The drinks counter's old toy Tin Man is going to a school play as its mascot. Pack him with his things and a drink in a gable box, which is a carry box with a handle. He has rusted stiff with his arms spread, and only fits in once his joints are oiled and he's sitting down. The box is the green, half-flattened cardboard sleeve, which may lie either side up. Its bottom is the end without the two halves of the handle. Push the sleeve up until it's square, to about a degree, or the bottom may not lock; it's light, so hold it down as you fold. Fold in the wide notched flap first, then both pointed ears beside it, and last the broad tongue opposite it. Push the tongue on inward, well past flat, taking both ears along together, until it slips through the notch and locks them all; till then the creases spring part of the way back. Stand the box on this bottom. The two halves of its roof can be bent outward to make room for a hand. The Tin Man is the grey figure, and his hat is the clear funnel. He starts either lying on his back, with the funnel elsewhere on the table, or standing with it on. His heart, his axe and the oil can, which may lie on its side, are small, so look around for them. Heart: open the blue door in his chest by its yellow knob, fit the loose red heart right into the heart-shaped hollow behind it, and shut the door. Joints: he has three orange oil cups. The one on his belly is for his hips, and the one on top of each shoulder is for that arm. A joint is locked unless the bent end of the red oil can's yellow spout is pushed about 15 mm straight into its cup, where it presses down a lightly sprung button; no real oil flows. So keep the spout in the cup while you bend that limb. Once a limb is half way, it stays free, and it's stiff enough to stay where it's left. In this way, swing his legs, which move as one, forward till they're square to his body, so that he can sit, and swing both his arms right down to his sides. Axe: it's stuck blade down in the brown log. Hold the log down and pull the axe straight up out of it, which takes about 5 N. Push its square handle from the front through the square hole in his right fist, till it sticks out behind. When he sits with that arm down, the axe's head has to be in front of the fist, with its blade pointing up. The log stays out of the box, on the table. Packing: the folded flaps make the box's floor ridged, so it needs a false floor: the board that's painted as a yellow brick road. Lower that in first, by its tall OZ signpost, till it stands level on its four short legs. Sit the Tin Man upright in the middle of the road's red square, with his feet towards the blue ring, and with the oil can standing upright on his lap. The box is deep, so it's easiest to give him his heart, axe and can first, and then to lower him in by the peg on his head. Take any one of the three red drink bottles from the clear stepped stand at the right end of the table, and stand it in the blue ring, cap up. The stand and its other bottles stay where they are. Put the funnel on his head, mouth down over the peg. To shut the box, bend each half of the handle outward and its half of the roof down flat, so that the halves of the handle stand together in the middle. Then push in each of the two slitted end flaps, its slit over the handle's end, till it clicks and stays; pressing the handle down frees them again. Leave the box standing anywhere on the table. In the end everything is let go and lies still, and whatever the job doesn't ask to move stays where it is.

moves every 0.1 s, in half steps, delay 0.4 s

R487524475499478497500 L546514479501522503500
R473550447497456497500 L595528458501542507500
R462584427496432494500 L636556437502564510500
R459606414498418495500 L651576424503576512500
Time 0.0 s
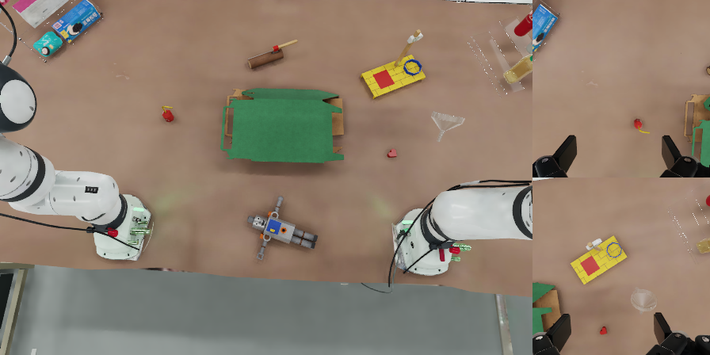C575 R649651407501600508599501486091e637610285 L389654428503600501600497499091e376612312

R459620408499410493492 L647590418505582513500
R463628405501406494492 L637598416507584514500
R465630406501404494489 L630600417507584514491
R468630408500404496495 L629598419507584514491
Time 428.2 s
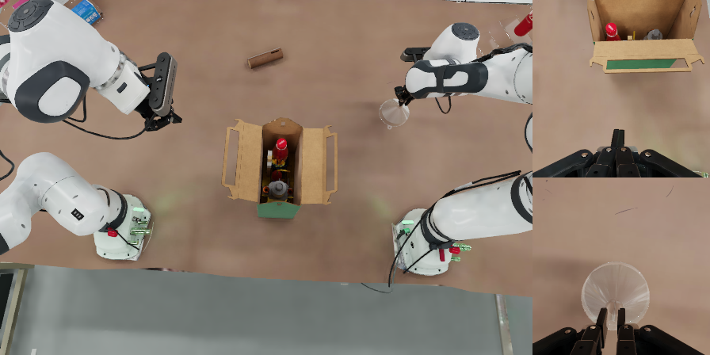C575 R625756389500600499599500510015e634612300 L445677333534594498494500400000e339630248

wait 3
R494446499
R486390496
R470342489503502499490
R455310478500506500490
R433306464500510500490
R418316453500514500490
R403332447498516499490
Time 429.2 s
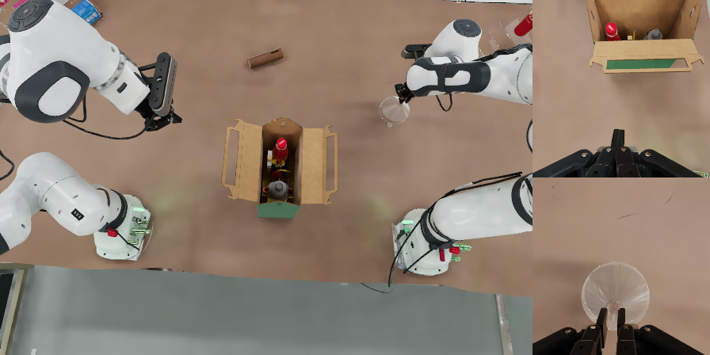C575 R623748391500600500599500511015e634611294 L445677333534594498494500400000e339630248

R396344444498516499490
R392350446496518500490
R393354449496518500490
R393356449496518500490
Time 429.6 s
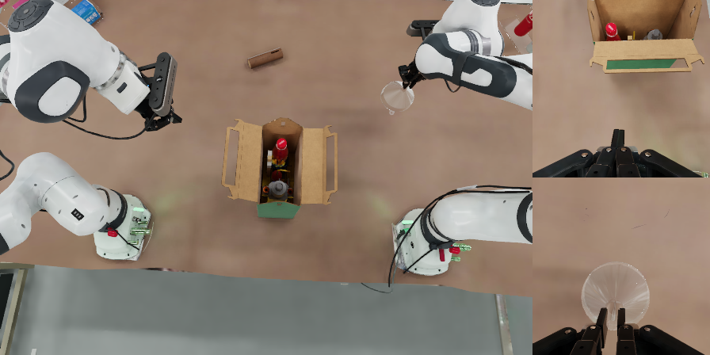C575 R612720388500600501600500506015e634610278 L445677333534594498494500400000e339630248

R393358449496518500490
R388368436496518500490
R384376425496518500490
R379398408495518498490
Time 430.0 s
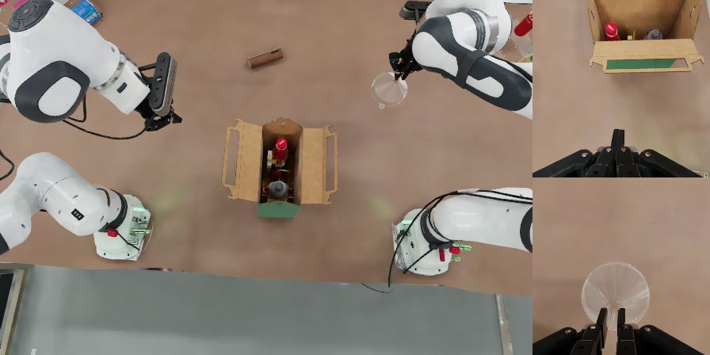C575 R595699381500600502600500499015e634610268 L445677333534594498494500400000e339630248

R378414394495518498490
R378438379495518498490
R382454370496518498490
R386464365496520498490
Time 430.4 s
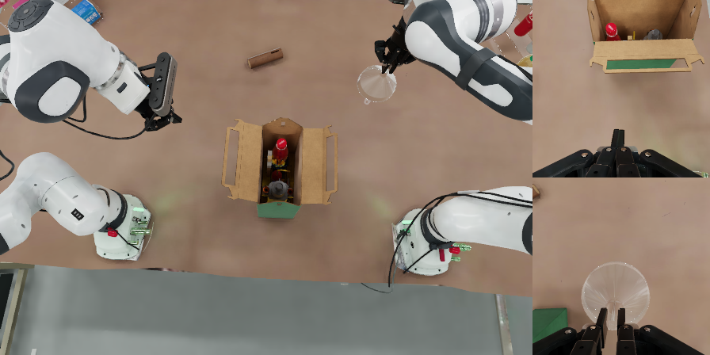C575 R577681372499600502600501492015e633611264 L445677333534594498494500400000e339630248

R390470362496520498490
R390472362496520498490
R389472364496520498490
R389476364496520498490
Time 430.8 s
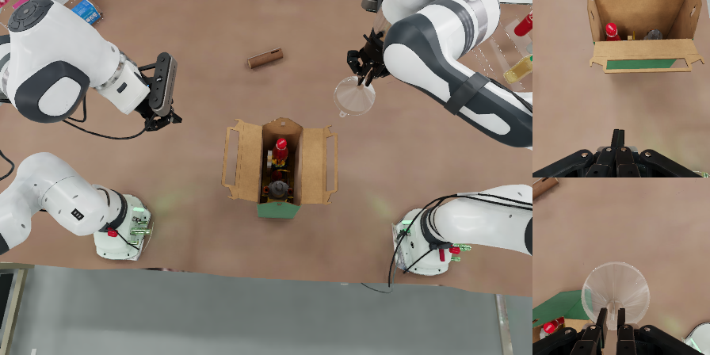C575 R556674354499600501599501485015e632611260 L445677333534594498494500400000e339630248

R388480366495518498490
R386490367495518498490
R382500370493518497490
R384522375493514497490
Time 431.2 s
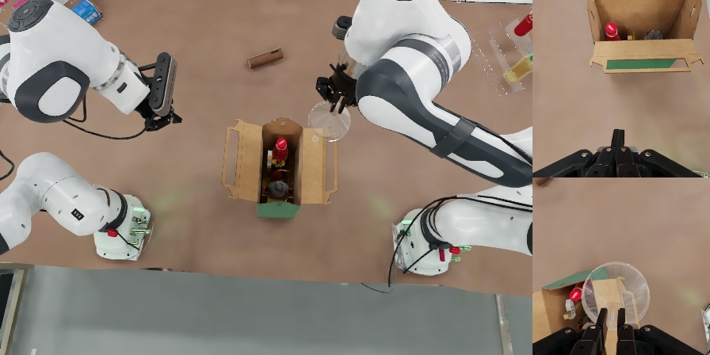C575 R537671334499600502597502477015e631612257 L445677333534594498494500400000e339630248

R384540382493510497490
R418532427495506498490
R451516468
R476500500
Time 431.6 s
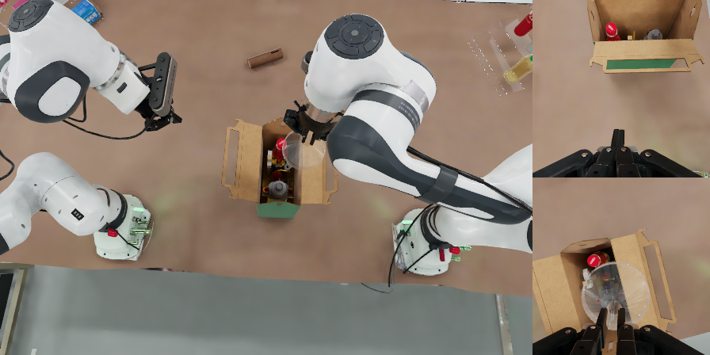C575 R520672313499600502595501470015e628612258 L445677333534594498494500400000e339630248

R488492512
R493490510
R496492509
R497492507
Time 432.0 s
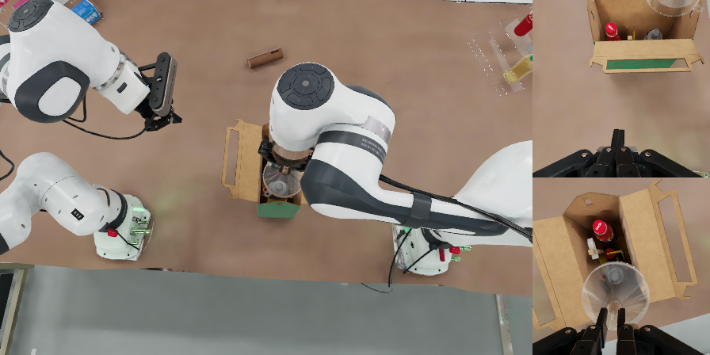C575 R510677302500600499595499469015e624612263 L445677333534594498494500400000e339630248

R499492508
R499492508
R499492508
R499494508
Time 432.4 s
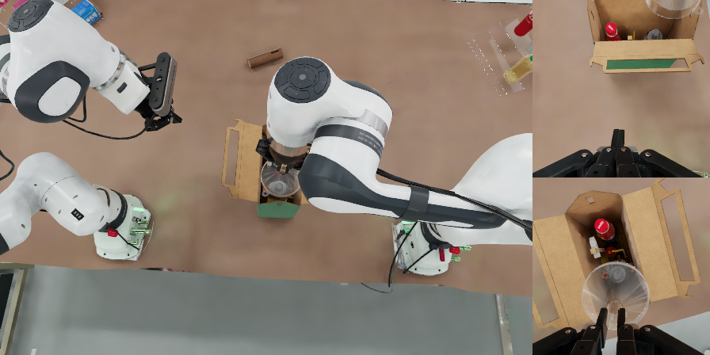C575 R510677303500600498595500469015e623611265 L445677333534594498494500400000e339630248

R499494506
R498494504
R498496504
R499496502
R499496502
R499496502
R500518504497502501490
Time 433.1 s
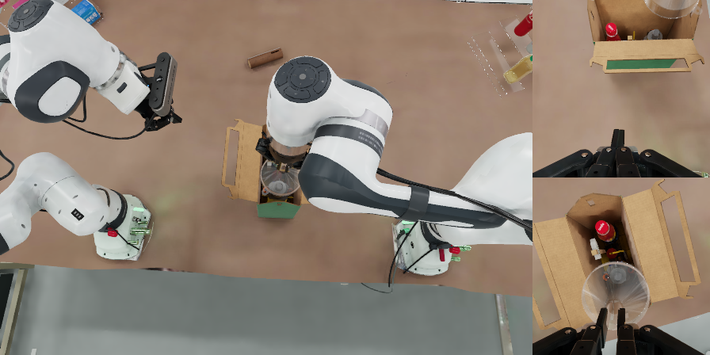C575 R509676303500600499595500468015e623611265 L445677333534594498494500400000e339630248

R501540507496502500490
R500560509493502501490
R503572508490502502490
R503564503490502502490
R504550502493500501490
R503536499
R502528496
R502528496
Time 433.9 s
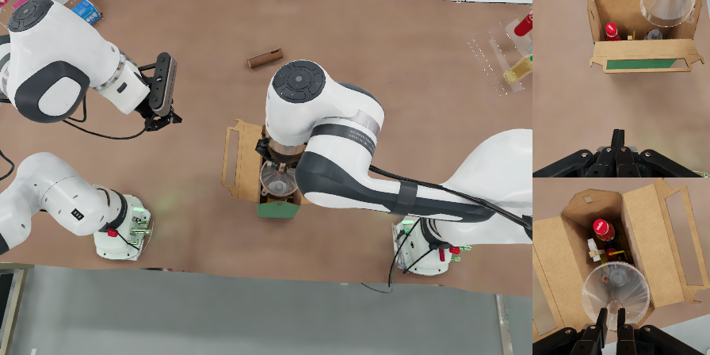C575 R509685305500600496594499466015e623611267 L445677333534594498494500400000e339630248

R502528495
R502530495
R502532495
R502546496
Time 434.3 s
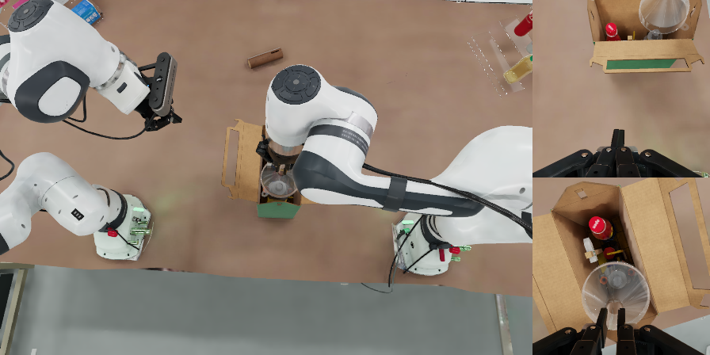C575 R509690305500600495594498466015e622611268 L445677333534594498494500400000e339630248

R500558496
R502570496
R502576495
R503578497
